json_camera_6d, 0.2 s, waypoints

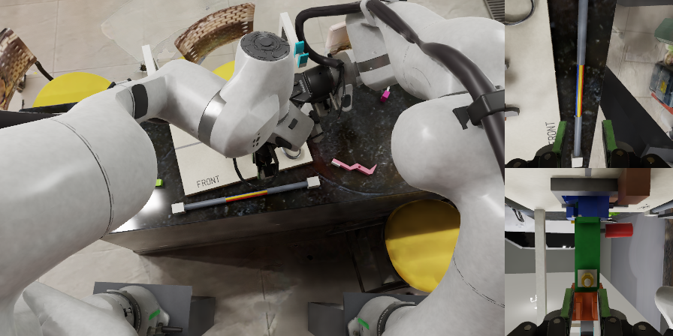R 30 -158 871, -93 34 17, 27 91 -31, 21. L 17 -4 779, 0 48 88, 28 84 -46, 31. Camera 917, -1 -32 -95
{"right": {"position": [0.030, -0.158, 0.871], "rotation": [0.263, 0.244, 0.933, 0.272, 0.909, -0.315], "gripper": 0.021}, "left": {"position": [0.017, -0.004, 0.779], "rotation": [0.960, -0.246, 0.136, 0.281, 0.845, -0.455], "gripper": 0.031}}

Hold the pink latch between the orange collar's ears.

{"right": {"position": [0.068, -0.163, 0.850], "rotation": [0.295, 0.169, 0.941, 0.338, 0.902, -0.268], "gripper": 0.021}, "left": {"position": [0.059, -0.003, 0.800], "rotation": [0.984, -0.162, 0.069, 0.175, 0.865, -0.471], "gripper": 0.031}}
